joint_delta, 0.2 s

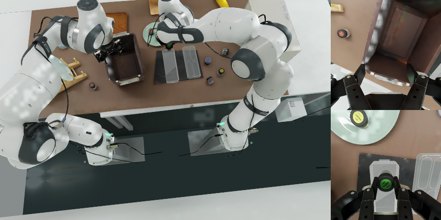R joints 28 10 7 -114 -3 124 37, 474 -72 99, -1 -1 -100, 2 -100 1, 34. L joints -25 -31 -7 -139 -2 109 -56, 346 230 225, 1 2 -100, 49 -87 -2, 77. Camera -209 7 1086, 28 -2 -96, -10 -99 -1

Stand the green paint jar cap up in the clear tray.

R506501504473498533511466 L519433529430495506515501
